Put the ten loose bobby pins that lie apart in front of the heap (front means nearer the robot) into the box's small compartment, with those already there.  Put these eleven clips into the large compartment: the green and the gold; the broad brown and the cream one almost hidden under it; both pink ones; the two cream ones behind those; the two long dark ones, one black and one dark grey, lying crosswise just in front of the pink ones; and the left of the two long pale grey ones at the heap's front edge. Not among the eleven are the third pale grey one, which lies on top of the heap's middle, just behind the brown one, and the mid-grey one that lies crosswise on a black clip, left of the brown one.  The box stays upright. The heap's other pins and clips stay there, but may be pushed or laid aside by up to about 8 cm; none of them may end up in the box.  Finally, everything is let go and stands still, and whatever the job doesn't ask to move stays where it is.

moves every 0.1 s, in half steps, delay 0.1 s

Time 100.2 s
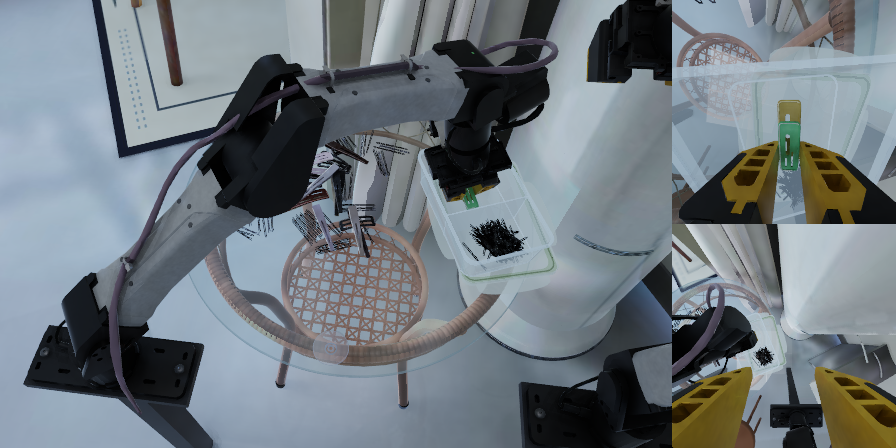C557 R577600362507589545599497490060 L549666374519598511595479521018

L498502507
L496502505
L498502504
L498502504
L498502504
L498500504
L498500504
L498500504
L498502504
L498502504
L498502504
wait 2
L498502501500500500514
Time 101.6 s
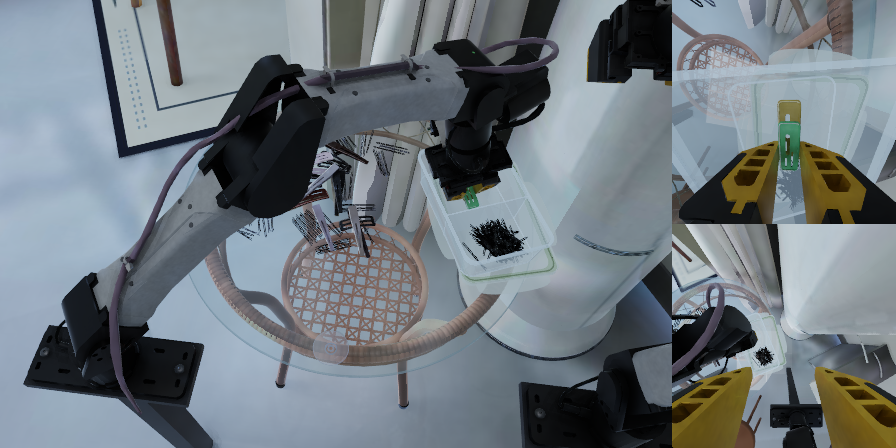C557 R577600362507589545599497490060 L549666375519598511595479521018

L498502501500500500510
hold
hold
hold
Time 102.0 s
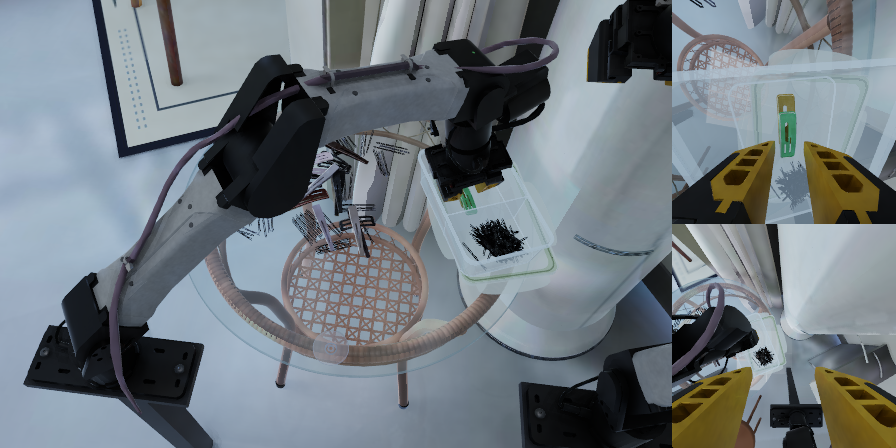C557 R577600362507589545599497490060 L549666375519598511595479521028

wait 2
L502466499504500492500
L503430500510500483500
L499386498512500476500
L501334502516500468500
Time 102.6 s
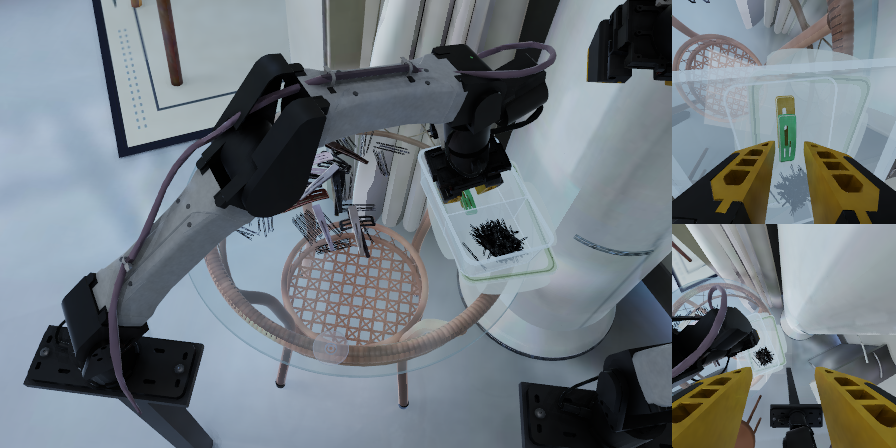C557 R577600362507589545599497490060 L549667375521597512595477521028

L504350502514500472500
L465374493505500489500
L425408483496498508500
L410434482491498514495
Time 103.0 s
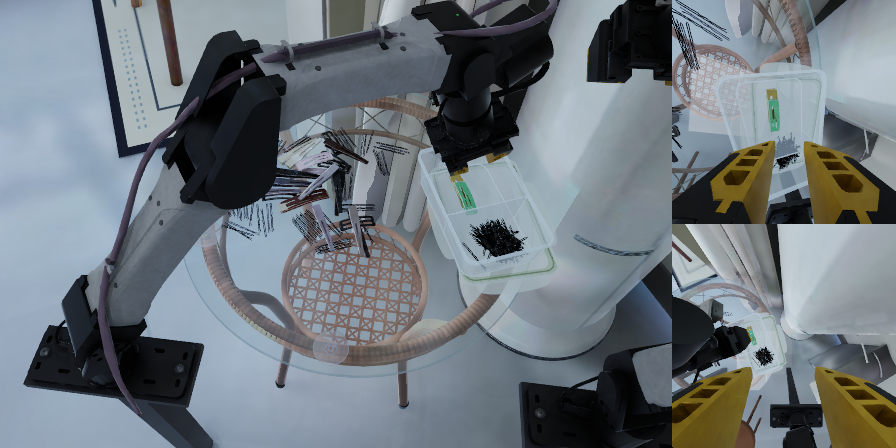C557 R577600362507589545599497490060 L546649374527595516593470520028

L414440491494498509495
L413454489494500509500
L408472483493502510500
L407482481491502511500
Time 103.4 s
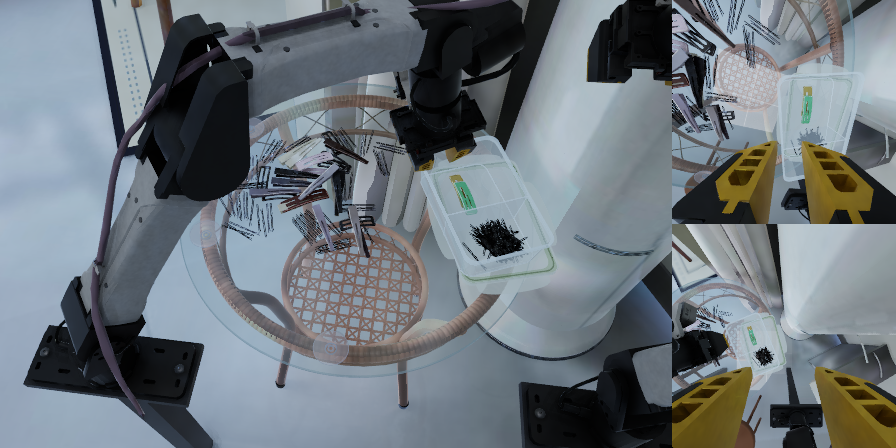C557 R577600362507589545599497490060 L533645372517598511595481524023

L406482480493502510500
L407480478495502506500
L409480477495502504500
L410480479497502502500
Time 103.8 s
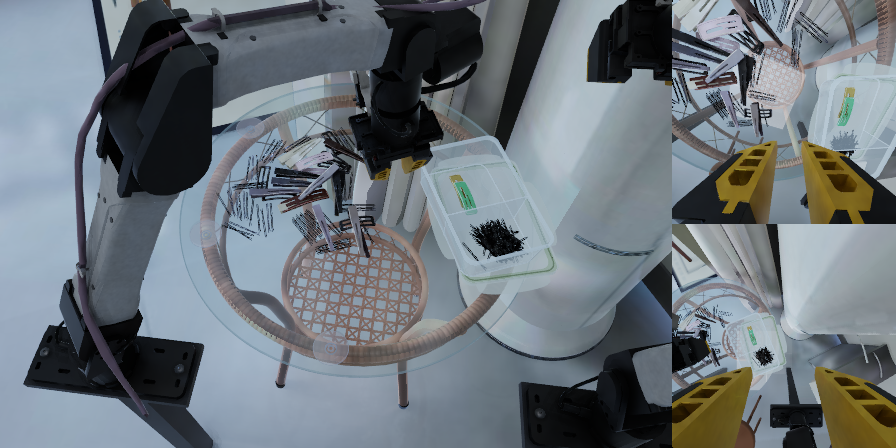C557 R577600362507589545599497490060 L517647368507600506596492526023

L414490481498502501500
L415500483498502501500
L418508483
L436522487498502501500
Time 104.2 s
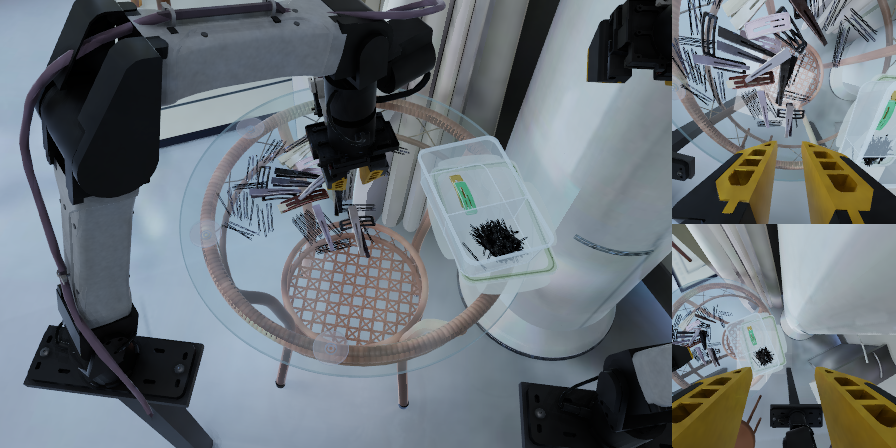C557 R577600362507589545599497490060 L503650365503600503596496527023

L455528489497504502500
L469532491497504502500
L477520492
L484516495498502501500
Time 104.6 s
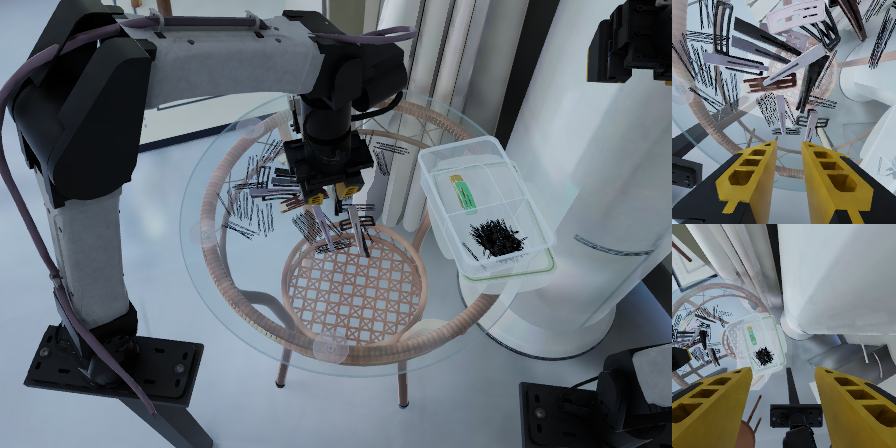C557 R577600362507589545599497490060 L497656364500600501596499527023

L488514497
L489516498498502501500
L488518497
L488518497
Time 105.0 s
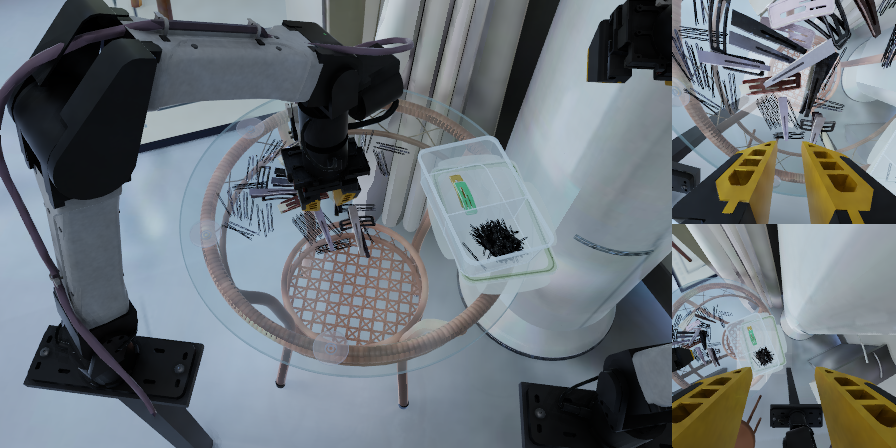C557 R577600362507589545599497490060 L496659364500600501596499527023

L488522497496500505500
L486524495495500506500
L488524497495500506500
L488518497
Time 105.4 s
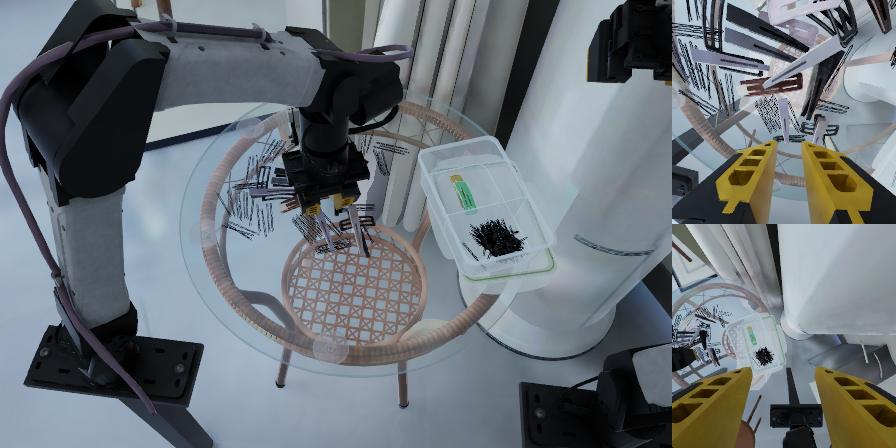C557 R577600362507589545599497490060 L496661364499600501596500527023

L488512497
L488508497
L490508497
L490508497
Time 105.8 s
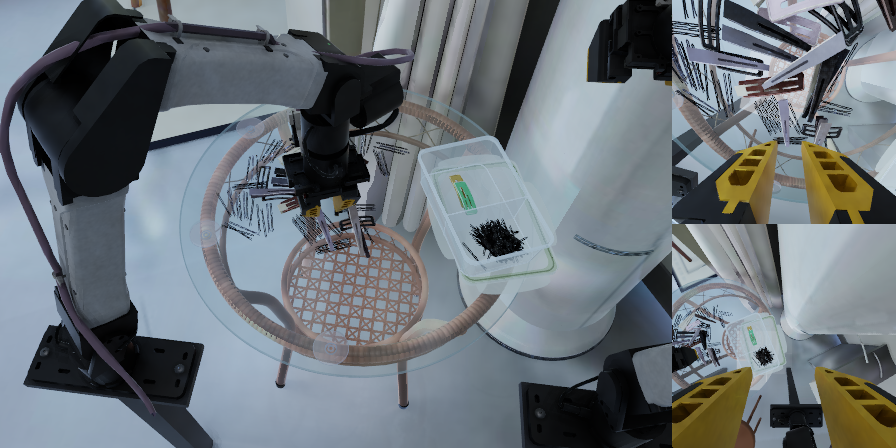C557 R577600362507589545599497490060 L496662364499600500596501527023

L492506499
L492504499
L492504499
L493504498
L494502499
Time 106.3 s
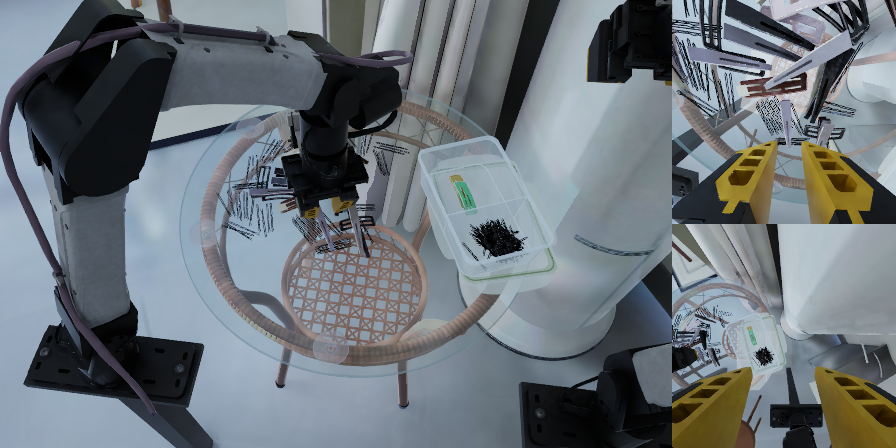C557 R577600362507589545599497490060 L495663363498600499596502527023

L494502499
L496502501
L494502499
L497502500
L497502500
L497502500
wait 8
L498512501500496500500
L500526503500492500500
L497522502500492500500
L497522500498490501500
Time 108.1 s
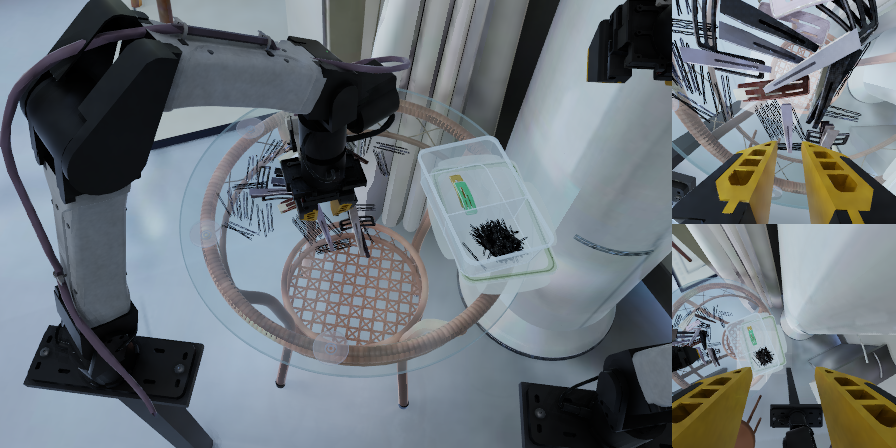C557 R577600362507589545599497490060 L495666364498600500596502527023

L498518501500490500500
L501520502500490500500
L499518498500490500500
L500516500500492500500
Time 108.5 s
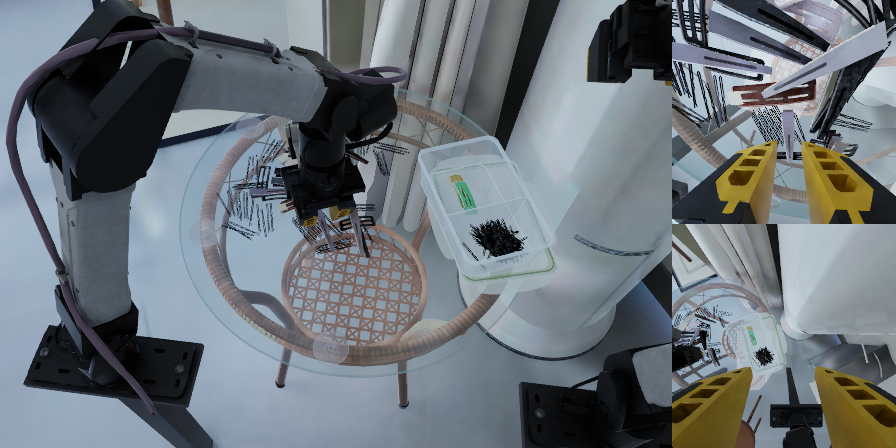C557 R577600362507589545599497490060 L495669364498600499596502530023

L500514500500494500500
L500516500
L499514498
L499508498
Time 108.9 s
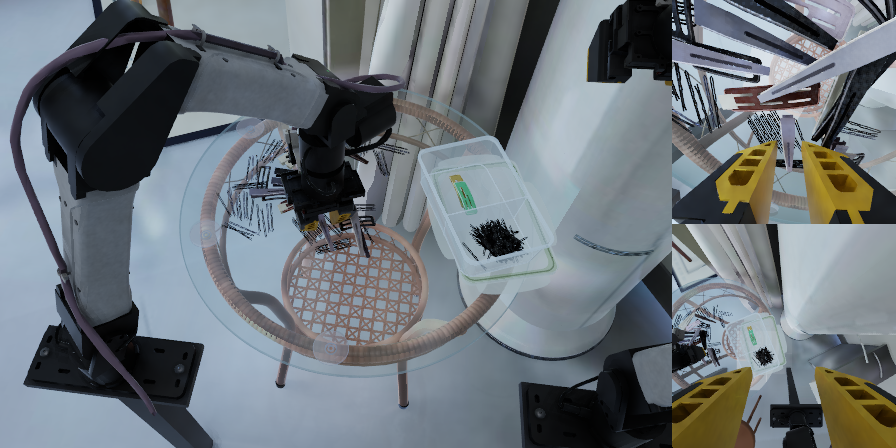C557 R577600362507589545599497490060 L495672364498600500595502530023

hold
hold
hold
L501500502500496500495
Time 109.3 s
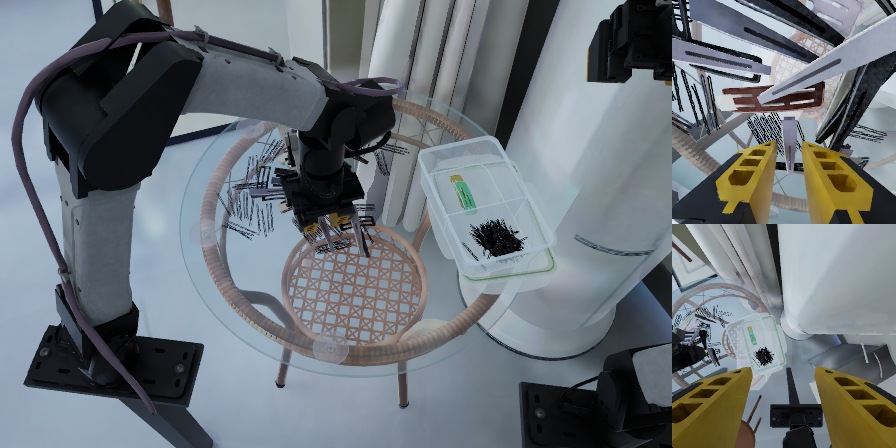C557 R577600362507589545599497490060 L494673364498600499595502531023

L501500502500496500495
L501500502500498500494
L501498502500498500494
L501498502500500500494
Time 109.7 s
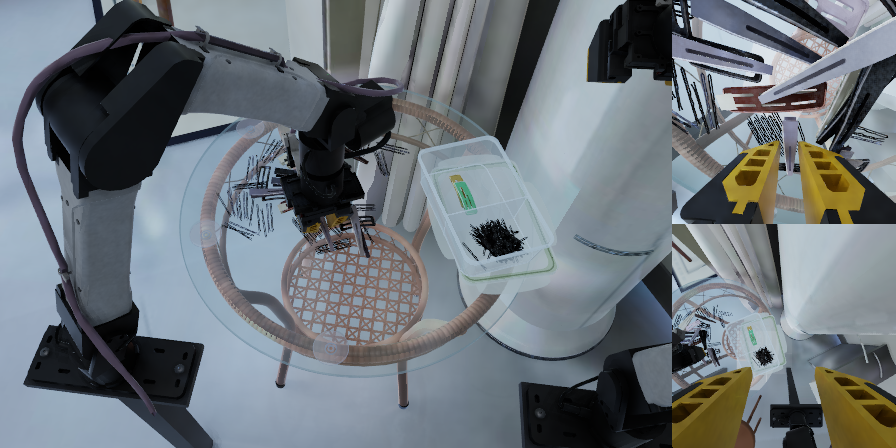C557 R577600362507589545599497490060 L494673364498600499595502533015

L501498502500500500495
L501498502500500500495
L501498502500500500495
L501498502500500500495
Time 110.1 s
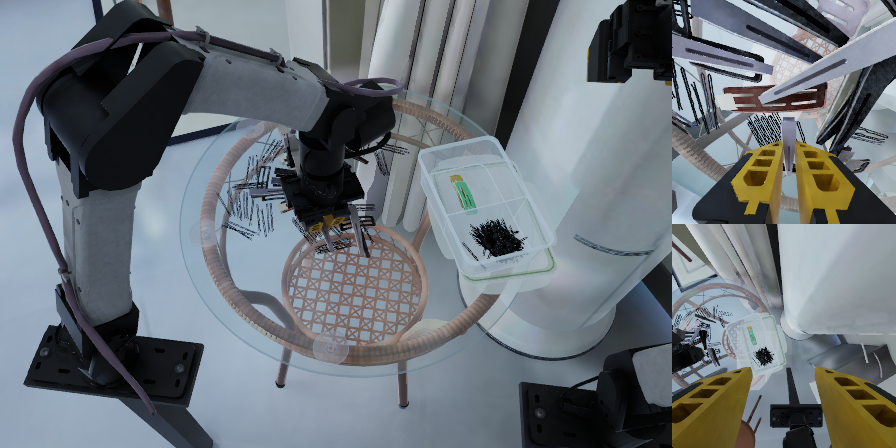C557 R577600362507589545599497490060 L494673364498600499594503533009

L501498502500500497495
L502498503500500497495
L504476499500500500507
L508454497
L520430500
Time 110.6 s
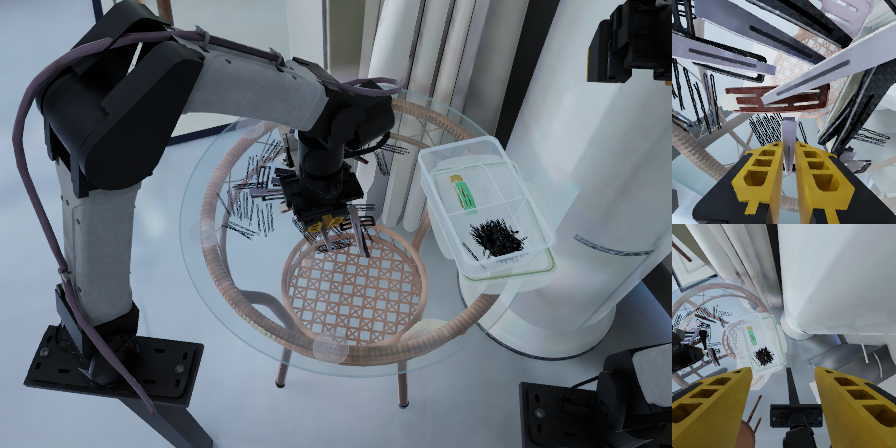C557 R577600362507589545599497490060 L493673363496600498594505533009

L540410511506500491500
L549414516509500489500
L552426514509502489500
L542448507507502490500
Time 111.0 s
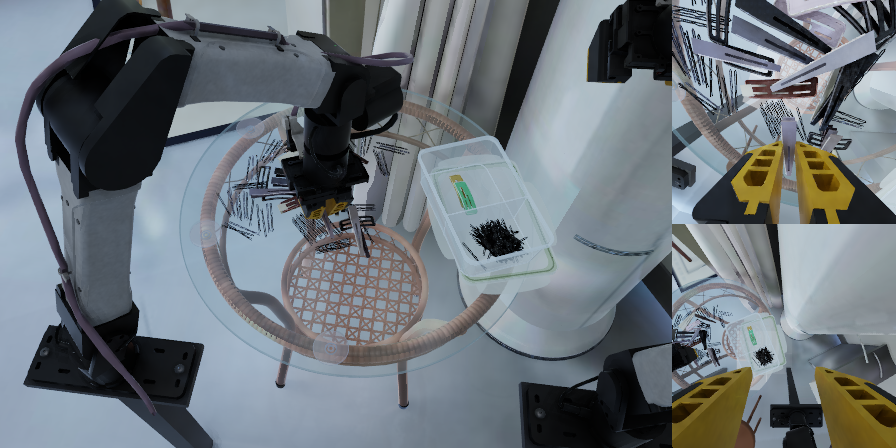C557 R577600362507589545599497490060 L495664364494600496594507534009

L530468503506502491500
L517480500504502495500
L516482498504502495500
L516482498504502495500
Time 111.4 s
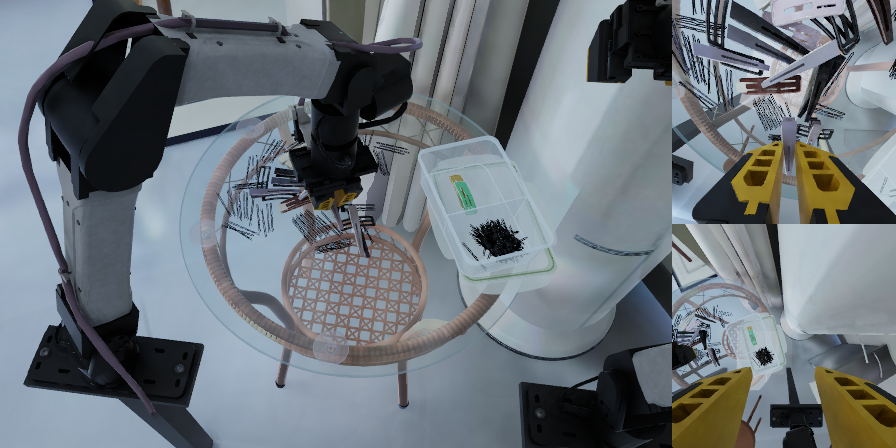C557 R577600362507589545599497490060 L498661365496600498594504535009

L516482498504502495500
L516482498504504495500
L516482498504504495500
L516482498504504495500
L516482498504504495500
L516482498504504495500
L513482501504502495500
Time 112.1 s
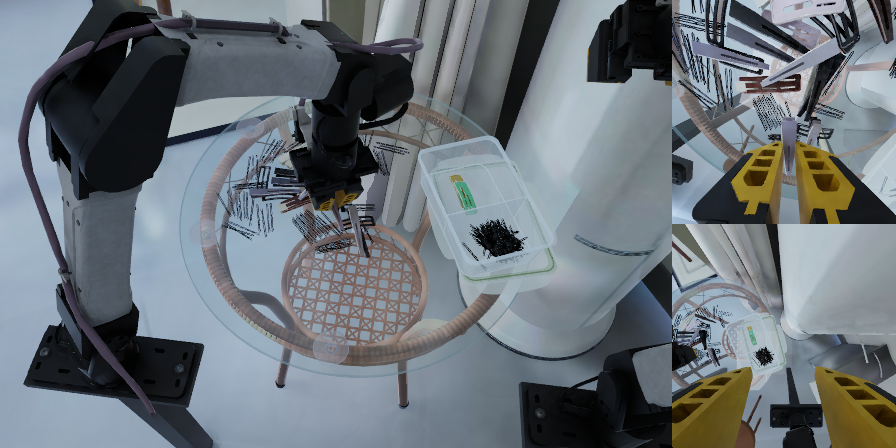C557 R577600362507589545599497490060 L498661365496600498594504534009

L510484503
L506488501
L504488502
L503488500
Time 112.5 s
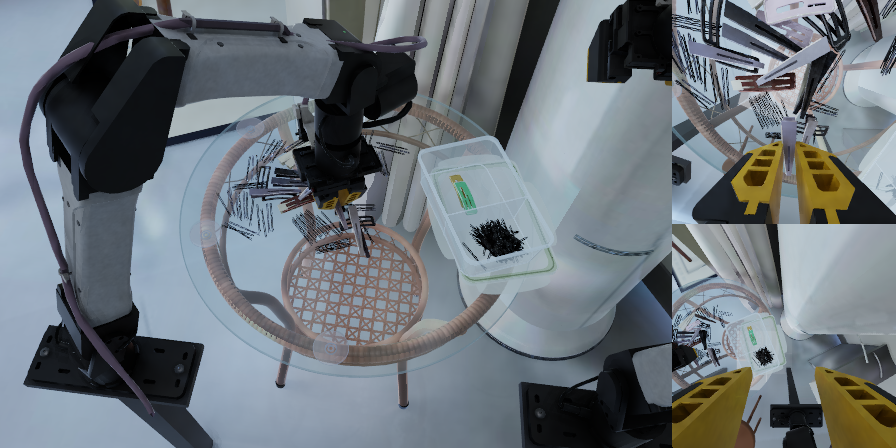C557 R577600362507589545599497490060 L499660365497600499594503534009

L503490500
L503490500
L503488500
L503490500
L503490500
L503490500
L503488500
L503490500
L503490500
L519466506504512492500
L533440511508522487500
L557432518510528483500
L570440518508530484500
L573452519508528487500
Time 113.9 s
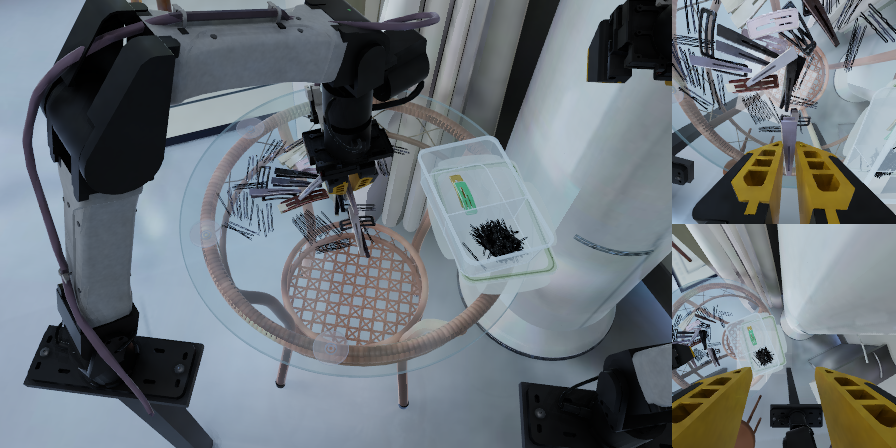C557 R577600362507589545599497490060 L505651367503600503596496526009

L576482516504528492500
L579502514504528495500
L582510514504526495500
L583510516506526491500
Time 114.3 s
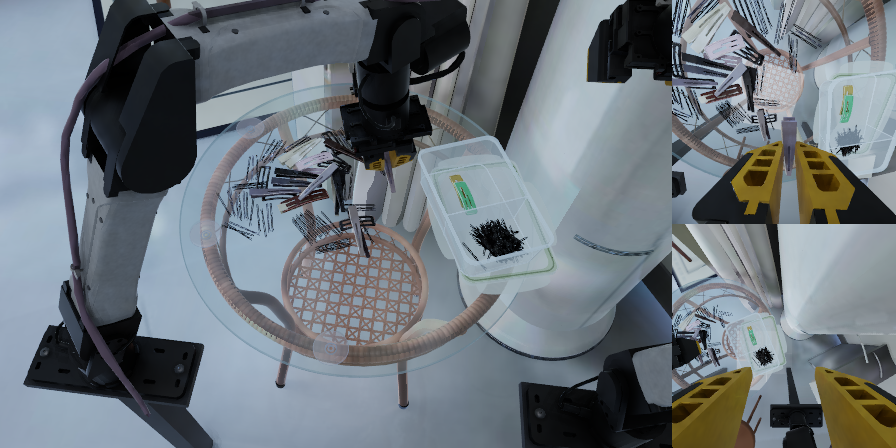C557 R577600362507589545599497490060 L519645371510599508598488514009

L585510517509526489500
L582512517509526489500
L587512518514528485500
L590514518515528484500
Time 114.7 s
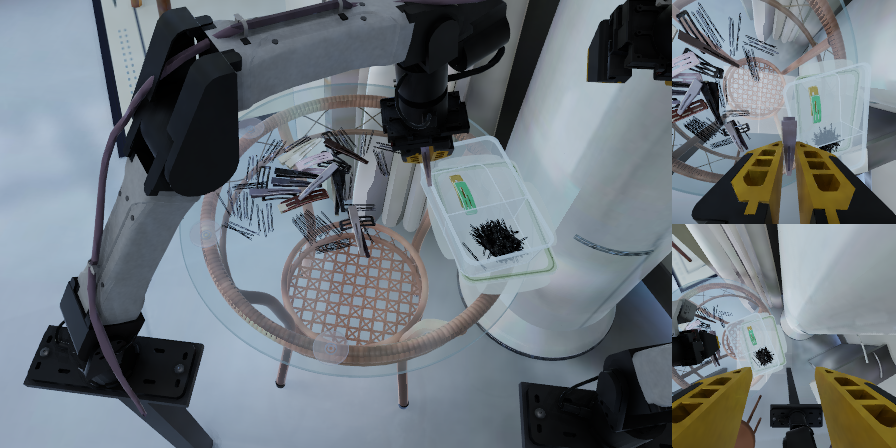C557 R577600362507589545599497490060 L532645374518597512598481501009

L578514515514524485500
L573530516513524488500
L572546517515526489500
L566554516514526492500
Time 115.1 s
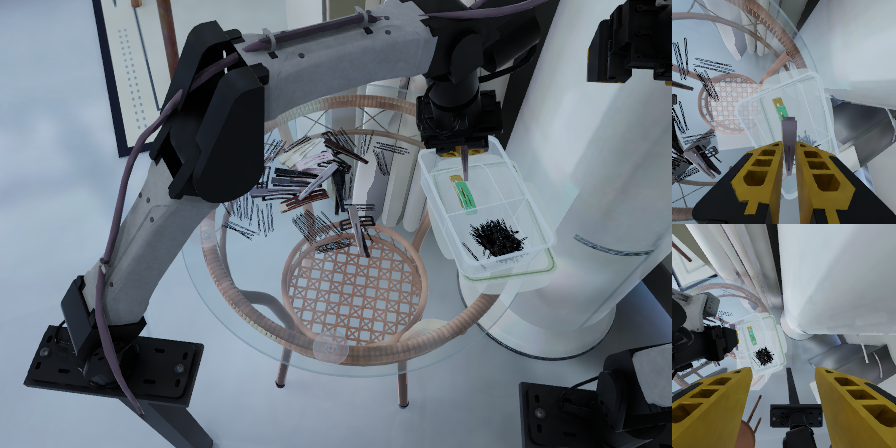C557 R577600362507589545599497490060 L546646377531593519595471489009

L539570506508522504500
L518574501504518509500
L510570503501516509500
L504560502501514509500
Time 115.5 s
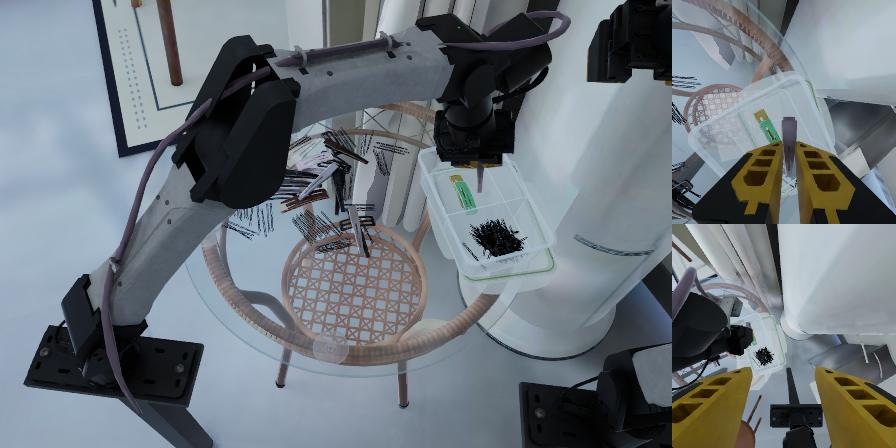C557 R577600362507589545599497490060 L552655379534592520593470479009

L499562498497510512500
L496562498495508514500
L496558498495506514500
L500544500497504510500
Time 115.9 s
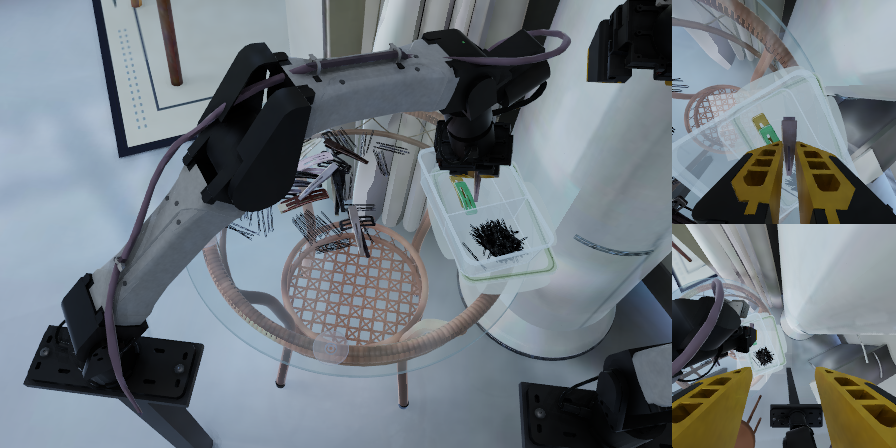C557 R577600362507589545599497490060 L552661379530594518594475476009

L503532500498504507500
L503526500499504506500
L503516500499504506500
L500508500498504504500
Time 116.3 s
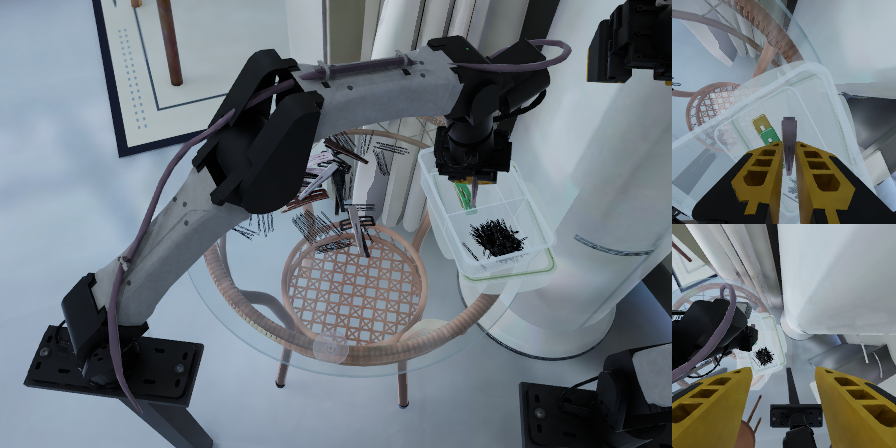C557 R577600362507589545599497490060 L552664379527595516594477476009

L503508500
L503512500
L500514500
L500516500
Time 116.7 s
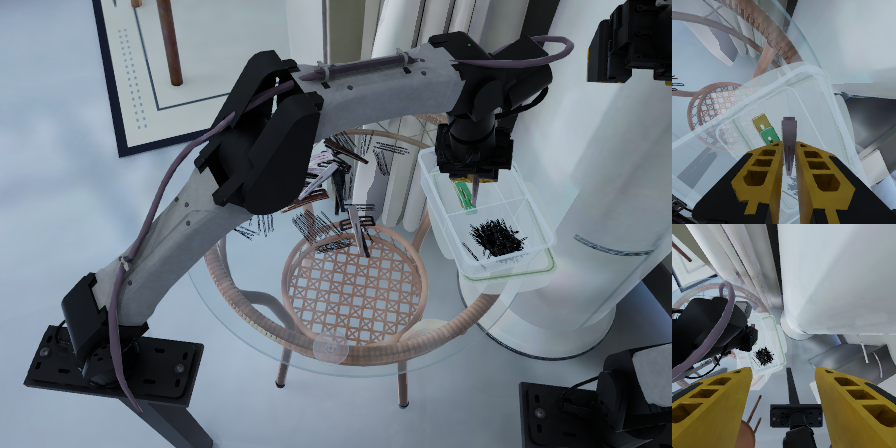C557 R577600362507589545599497490060 L552663379527595516594477476009

L500518500
L500516500
L500516500
L500516500
L500516500
L500516500
L500516500
L500512500
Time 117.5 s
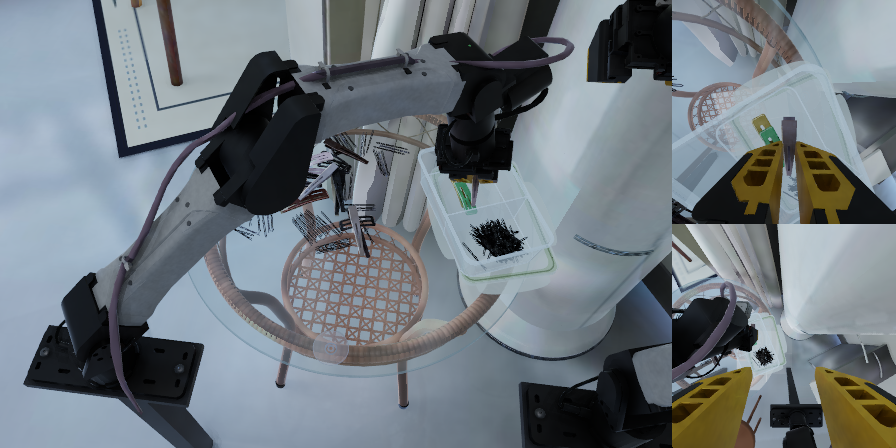C557 R577600362507589545599497490060 L552664379527595516594478475009

L500508500
hold
hold
hold
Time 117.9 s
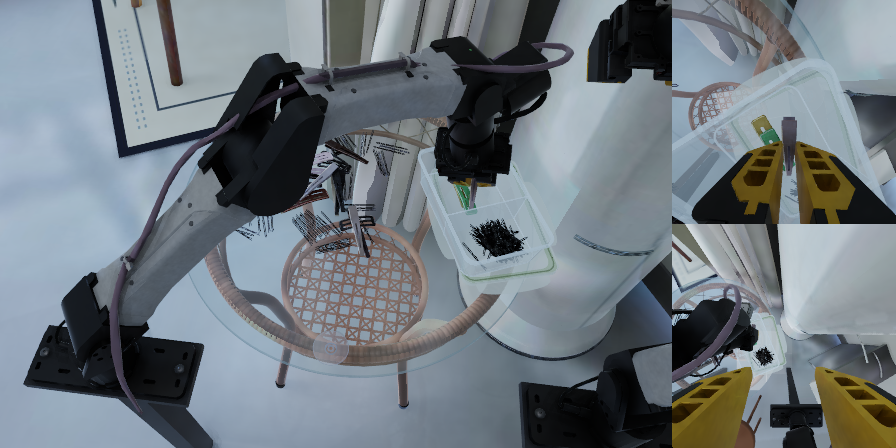C557 R577600362507589545599497490060 L552665379526595515594478475009

L502498499500500500514
L502498499500500500511
L500498500500500500505
hold
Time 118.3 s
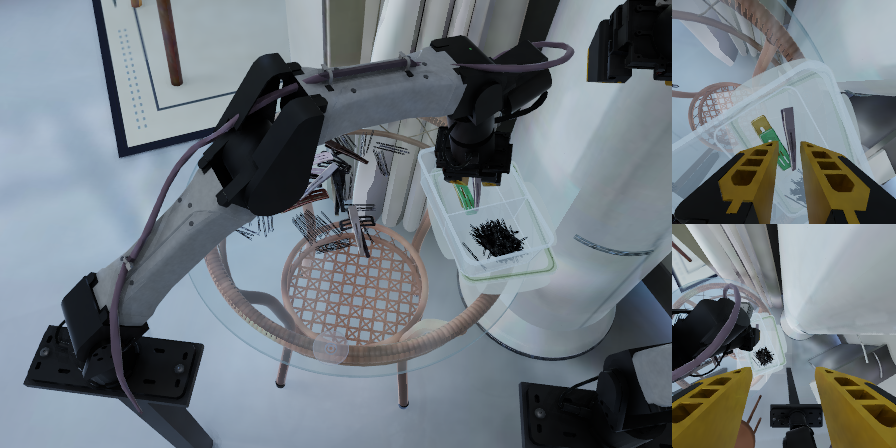C557 R577600362507589545599497490060 L552665379526595516594478474020

hold
hold
L503462500506500491500
L504420502510500480500
